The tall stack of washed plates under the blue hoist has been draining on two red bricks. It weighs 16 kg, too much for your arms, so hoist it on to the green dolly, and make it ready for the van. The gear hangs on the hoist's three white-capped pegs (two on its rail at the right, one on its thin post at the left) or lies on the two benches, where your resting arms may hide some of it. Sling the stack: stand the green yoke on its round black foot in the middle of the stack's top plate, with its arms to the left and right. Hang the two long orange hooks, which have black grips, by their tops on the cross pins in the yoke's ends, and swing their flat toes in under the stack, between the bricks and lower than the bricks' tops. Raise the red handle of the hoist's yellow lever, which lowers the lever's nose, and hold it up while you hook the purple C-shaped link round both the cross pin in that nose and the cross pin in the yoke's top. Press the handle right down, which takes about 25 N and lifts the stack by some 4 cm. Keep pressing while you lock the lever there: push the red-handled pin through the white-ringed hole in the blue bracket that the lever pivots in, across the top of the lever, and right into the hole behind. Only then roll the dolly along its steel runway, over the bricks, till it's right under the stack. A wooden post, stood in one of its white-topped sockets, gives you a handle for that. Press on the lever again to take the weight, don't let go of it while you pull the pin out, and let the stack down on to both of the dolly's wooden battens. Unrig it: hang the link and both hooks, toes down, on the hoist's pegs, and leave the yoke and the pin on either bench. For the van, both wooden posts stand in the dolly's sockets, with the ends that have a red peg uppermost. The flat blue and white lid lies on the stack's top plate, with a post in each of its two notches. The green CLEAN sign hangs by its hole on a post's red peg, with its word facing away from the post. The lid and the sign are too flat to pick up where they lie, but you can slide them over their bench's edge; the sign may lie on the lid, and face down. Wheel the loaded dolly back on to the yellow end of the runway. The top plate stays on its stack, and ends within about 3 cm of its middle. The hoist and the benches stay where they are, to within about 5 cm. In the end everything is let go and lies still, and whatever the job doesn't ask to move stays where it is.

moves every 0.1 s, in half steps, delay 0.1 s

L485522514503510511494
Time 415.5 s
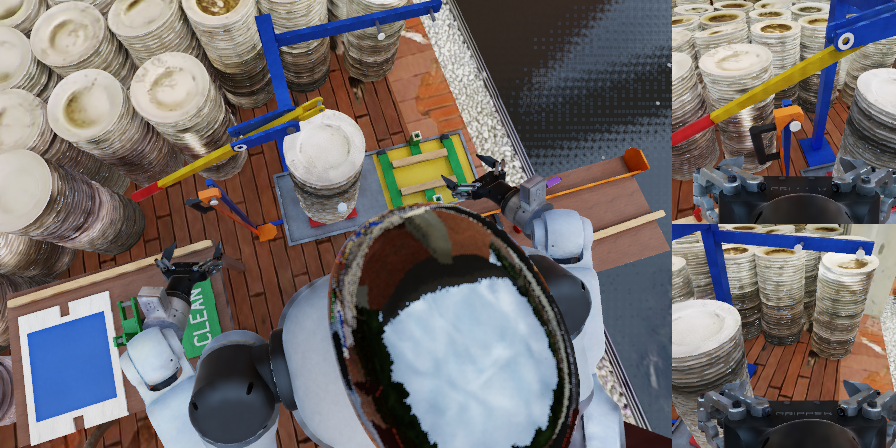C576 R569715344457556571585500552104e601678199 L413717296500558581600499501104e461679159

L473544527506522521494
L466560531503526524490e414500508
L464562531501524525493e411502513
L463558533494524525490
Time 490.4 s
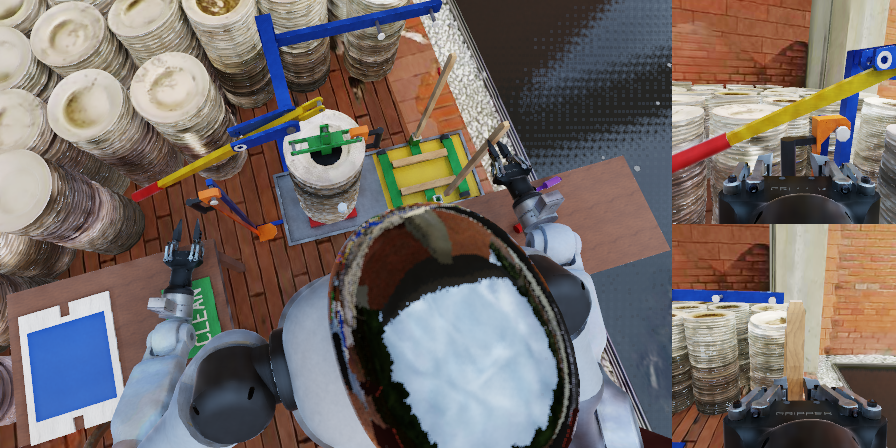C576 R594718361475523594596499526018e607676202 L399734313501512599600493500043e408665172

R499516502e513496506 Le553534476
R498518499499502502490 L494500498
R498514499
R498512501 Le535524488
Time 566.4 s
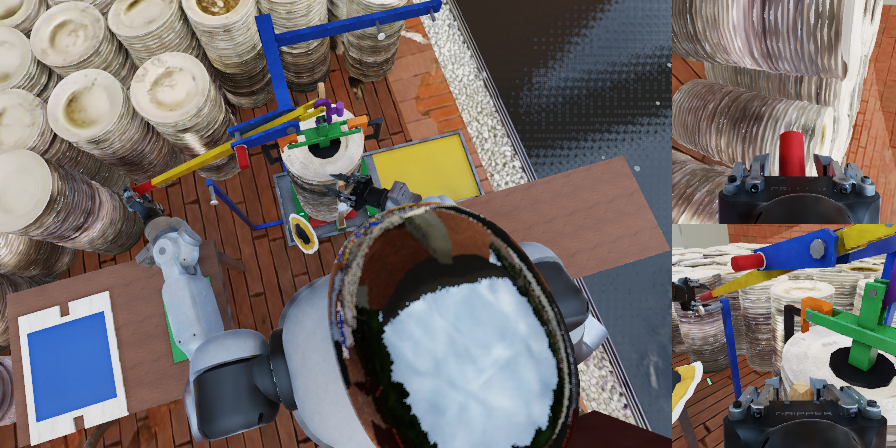C576 R487726336420542543547500588033e613696239 L352745337436539567458410512050e436707204

R495500494
R497500495
R497500495
R497500495
R497500495
R497500495
R497500495
R499500496
R492502493
R486504490
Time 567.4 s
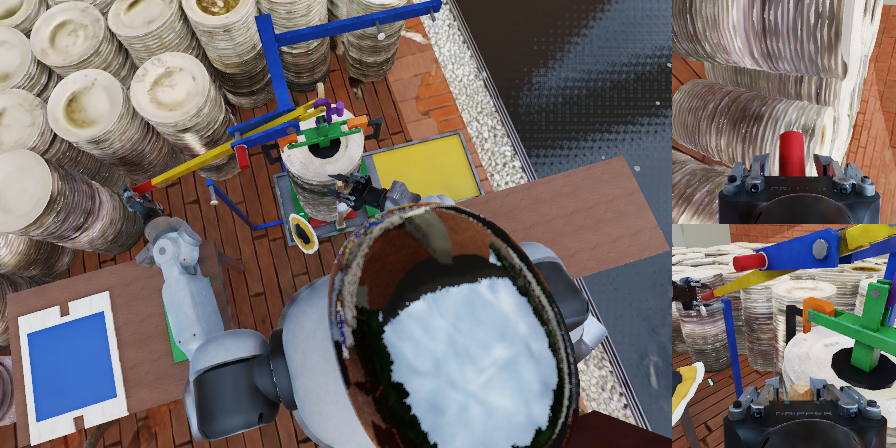C576 R487727336420542543547500588034e612697239 L352745337436539567458410512050e436707204

R483504489
R486504490
R490506493
R492506493
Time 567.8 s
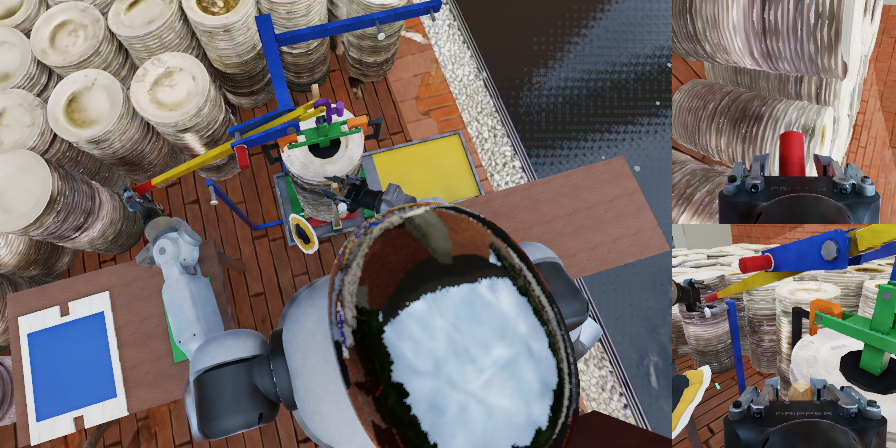C576 R484726334420542543547500588034e611698239 L352745337436539567458410512050e436707204

R490508493
R490508493
R494508492
R499508496
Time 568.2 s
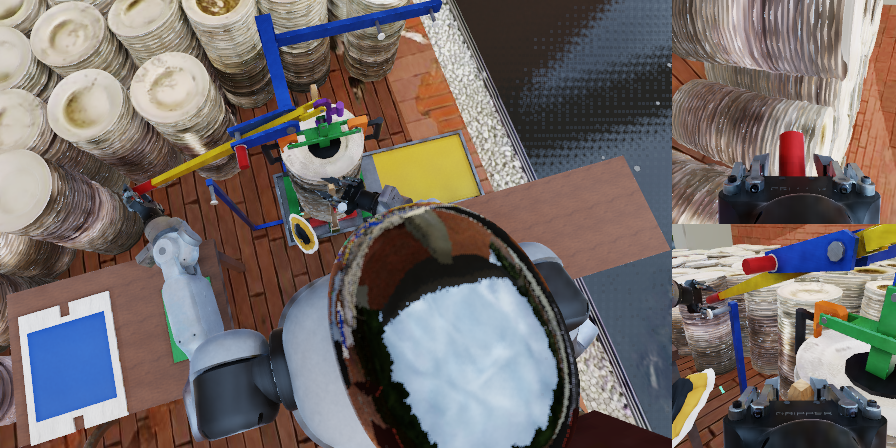C576 R482726333420542543547500588034e610698239 L352745337436539567458410512050e436707204

R501508496
R501508498
R501508498
R501508496
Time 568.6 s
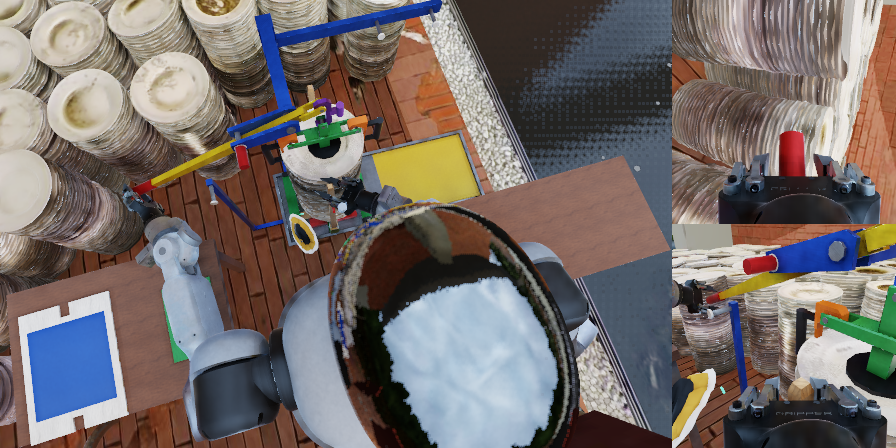C576 R482726333420542543547500588034e610698239 L352745337436539567458410512050e436707204

R503508497
R503508497
R501508496
R501508496
R503508497
R503508497
R503508497498500499514 L500500500500500500483
R503508497498500499514 L500500500500500500483
R502506499500500500511 L500500500500500500487
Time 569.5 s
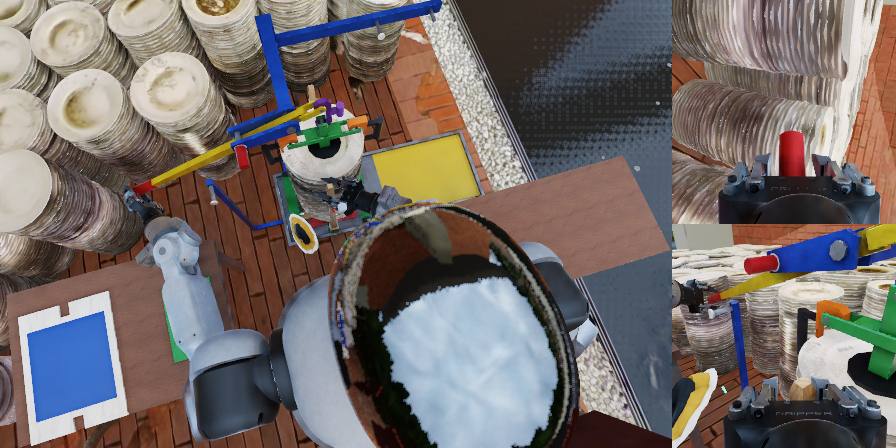C576 R482727332419542542546501589045e610698239 L352745337436539567458410512037e436707204

R505502506
R504500507
R502500507
R503498505
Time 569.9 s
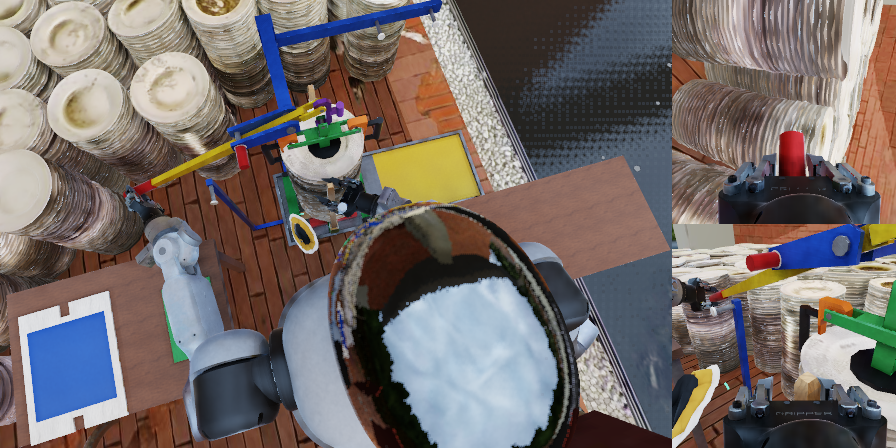C576 R482728332419542542546501589048e610698239 L352745337436539567458410512033e436707204

R501468504 L505508497
R501438504 L509516497
R497434503 L510520495
R491450502515492500500 L514526494
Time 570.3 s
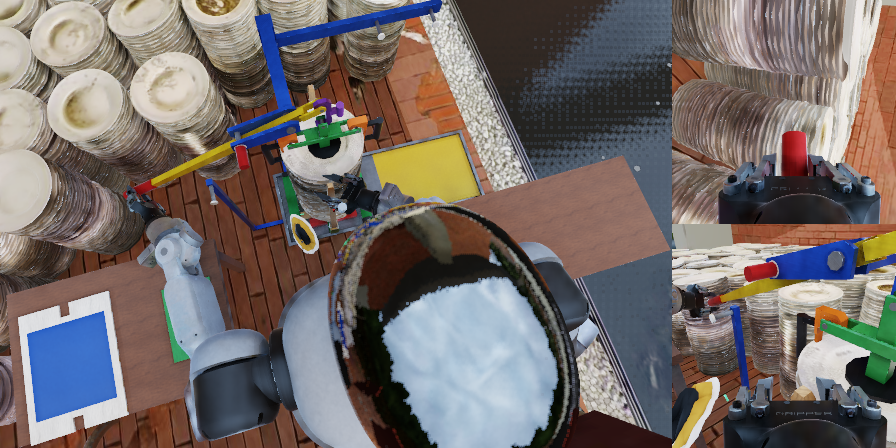C576 R482720333420542542547500588048e611698241 L352745337436538567459410511033e437707204

R487466500523484501500 L519534493
R485474502529480500500 L526544491
R486486504532480499500 L530554490495502494500
R484490504532480497500 L535562488493502494500
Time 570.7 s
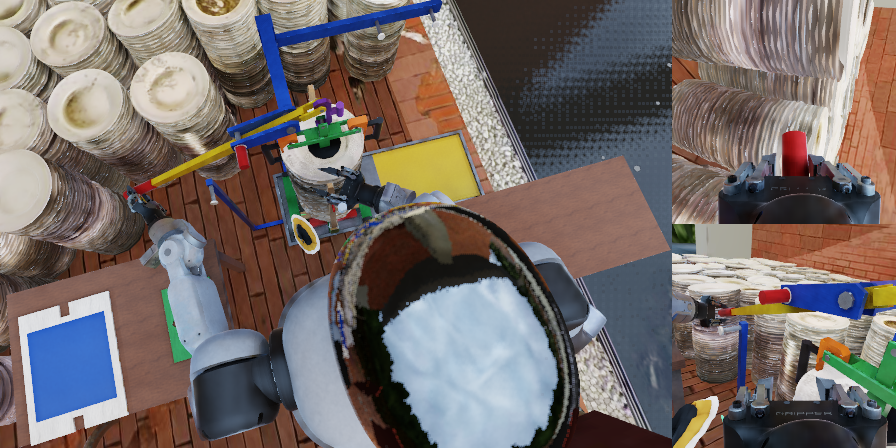C576 R480714334415534540535482592048e614697247 L352745337434534567461408509035e438708204

R482490503531480495500 L539570487492502491500
R480488503531482495500 L543576488491502489500
R482488503532482497500 L546584487489502486500
R481488501531480495500 L550590488488502484507
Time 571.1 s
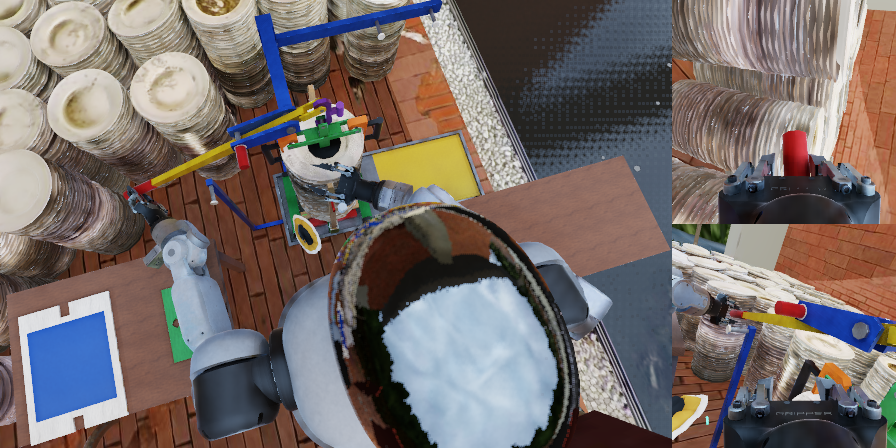C576 R476711334410527535523460589048e617695255 L352746337433532567462408507037e439708205

R480490503531480493500 L552592488487500481500e505500497
R478486504533482493500 L550586488486502483500e500498494
R478490504531482493500 L545578488488504486500
R476488503531482493500 L543572488489504486500
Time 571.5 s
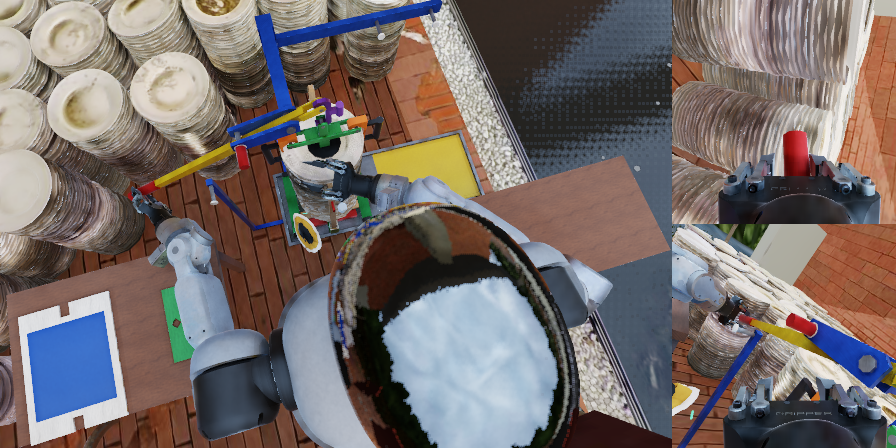C576 R472708335407525529509440579048e618695263 L353749337432535565460409508038e439709206

R475488505532484491500 L541570487489504486500
R474490505532484491500 L541570487489504486500
R472488504532484491500 L541570487489504486500
R474492505533484489500 L541570487489504486500
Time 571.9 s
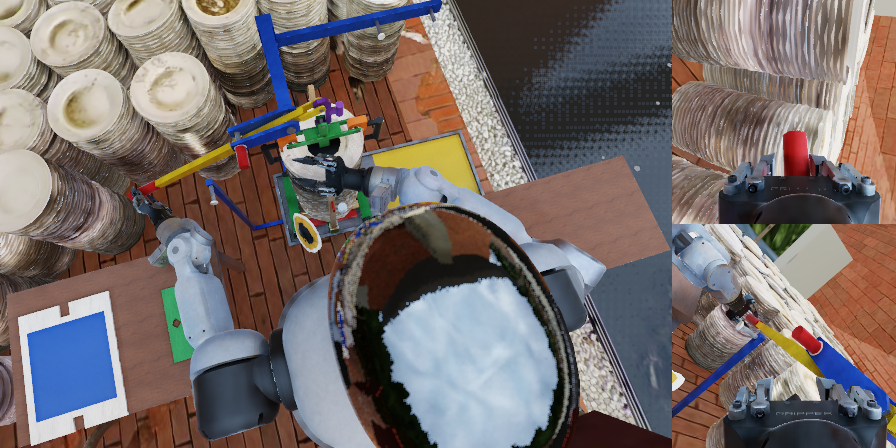C576 R467706336406525524496422563048e616695272 L353749337432535565460409508038e439709206

R472490504533484489500 L541570487489504486500
R469490505533484489500 L541570487489504486500
R467490505533484489500 L541570487489504486500
R465492504533486489500e470510537 L541570487489504486500
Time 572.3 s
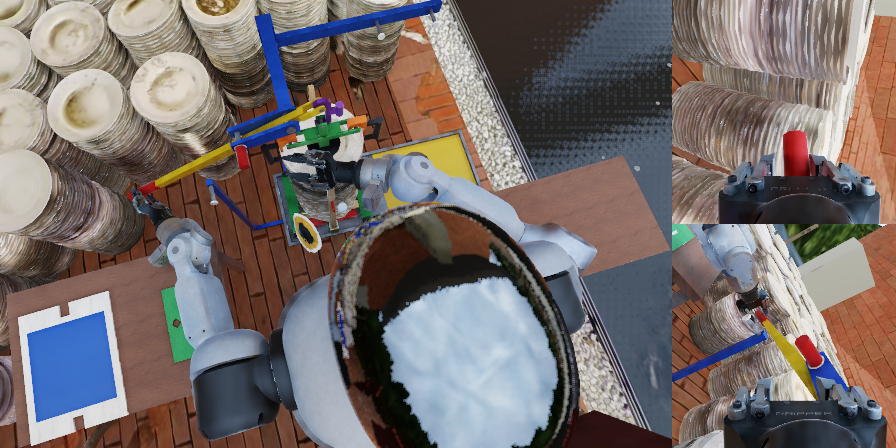C576 R461704337406528520483411542048e612696280 L353749337432535565460409508038e439709206

R465492504533486489500e469510535 L541570487489504486500
R463492504531488488500 L541570489489504486500e499496489
R465492506533488487500 L541570489489504486500e499496489
R464492502529488486500 L541568489491506489500
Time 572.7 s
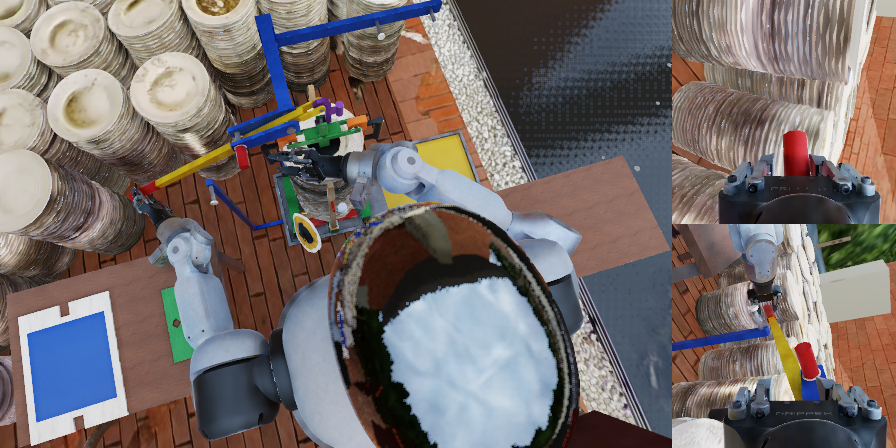C576 R455703338407532519471406517048e607697288 L354749337433536565459409508038e439708205

R470494503524490488500 L539566489491506489500
R474492503521492492500 L539566489491506489500
R485498500510496495500 L539566487491504487500
R486498498507496496500 L539566487491504487500
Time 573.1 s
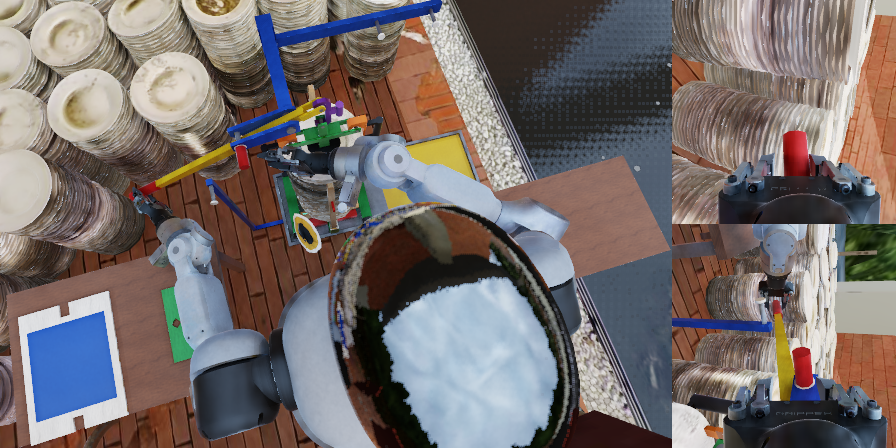C576 R450702339408535519465406503048e602697294 L354749337433535565460409508038e438708205

R485500500510496495500 L539566489489504486500
R485498500512496495500 L539566489489504488500
R485496500510496495500 L539566487489504488500
R485498500510496495500 L539564489491504489500
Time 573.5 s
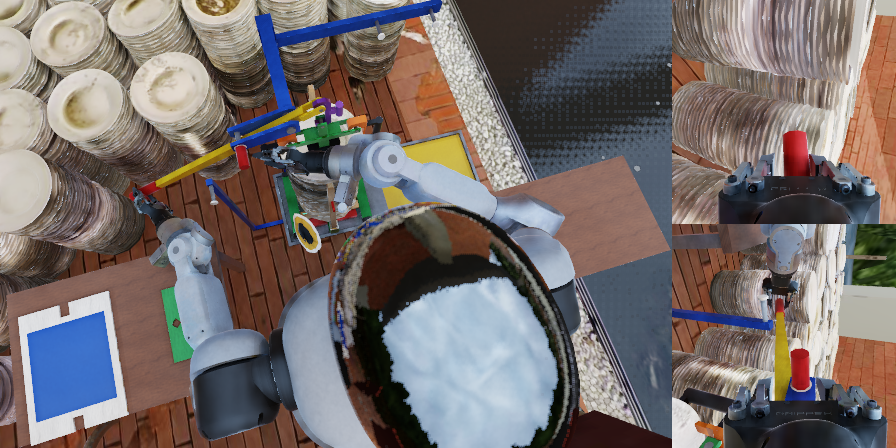C576 R448702340409537520461408495048e600697297 L354749337433535565460409508038e438708205

R485496500510496495500 L539564489491504487500
R490500497506498495500 L539564489491504487500
R494498498 L539566489491504487500
L539566489491504487500
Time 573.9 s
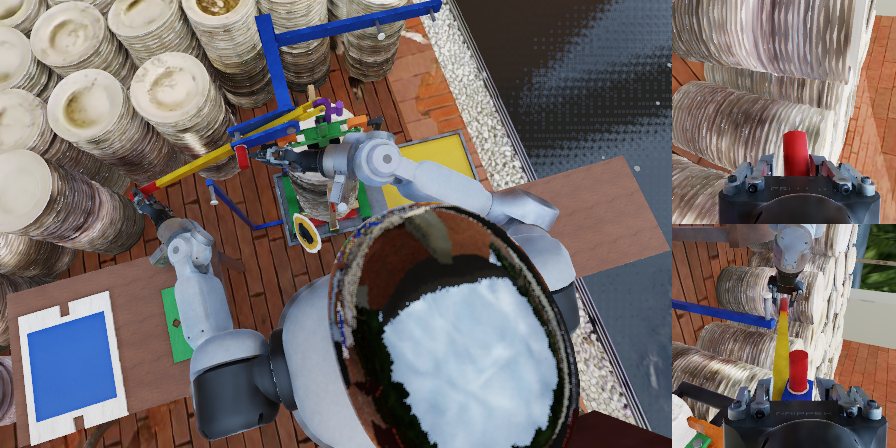C576 R446701340410539520459409491048e598697299 L354749337433535565460409508038e438708205

L539564489489504486500
L539564489489504488500
L539564489491504489500
L539564489491504489500
L539564489491504487500
